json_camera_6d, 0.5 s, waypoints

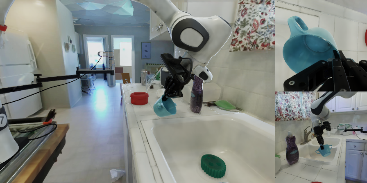R 124 29 609, -42 71 57, -18 -68 71, 4. Camera 498, -1 -97 -25
{"arm": {"position": [0.124, 0.029, 0.609], "rotation": [-0.889, -0.201, -0.410, -0.176, -0.677, 0.715], "gripper": 0.004}}

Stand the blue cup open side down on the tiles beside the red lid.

{"arm": {"position": [0.095, 0.012, 0.679], "rotation": [-0.810, -0.290, -0.509, -0.055, -0.827, 0.559], "gripper": 0.000}}
